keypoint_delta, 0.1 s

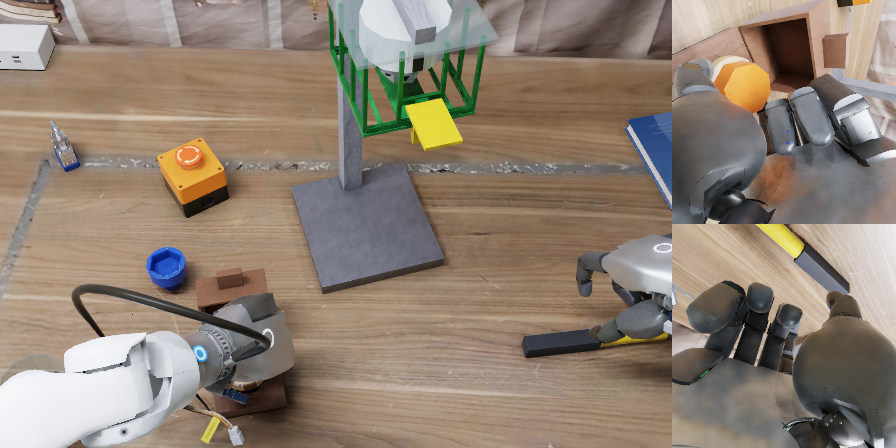R 288 796 475, -16 98 10, 4 10 -99, 40, tips -52 -134 240, -50 -185 240, -11 -127 172, 11 -127 167, 23 -134 139. L -131 841 437, -44 76 48, 75 2 66, 53, tips -79 134 221, -79 202 222, -32 148 127, -13 150 125, 2 166 111. Camera 892, -2 80 61, 100 2 0

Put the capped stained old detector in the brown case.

R500500500500499505500500496t500500500i500501500m500500500r500500500 L500505499487500487515501513i500500500m500500500r500500500
